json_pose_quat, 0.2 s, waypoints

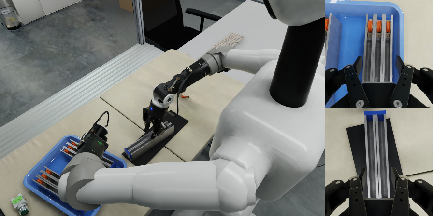R 388 33 80, 8 33 -94, 97 -23 0, 47. L 530 272 76, 50 11 -86, 25 -97 2, 68. Camera -22 428 881, 43 -50 -75, -76 -65 0
{"right": {"position": [0.388, 0.033, 0.080], "rotation": [0.108, -0.772, -0.611, -0.137], "gripper": 0.047}, "left": {"position": [0.530, 0.272, 0.076], "rotation": [0.025, -0.956, -0.123, -0.264], "gripper": 0.068}}

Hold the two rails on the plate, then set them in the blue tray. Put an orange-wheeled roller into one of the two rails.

{"right": {"position": [0.398, 0.009, 0.086], "rotation": [0.096, -0.821, -0.546, -0.137], "gripper": 0.028}, "left": {"position": [0.522, 0.254, 0.096], "rotation": [0.005, -0.957, -0.182, -0.225], "gripper": 0.063}}
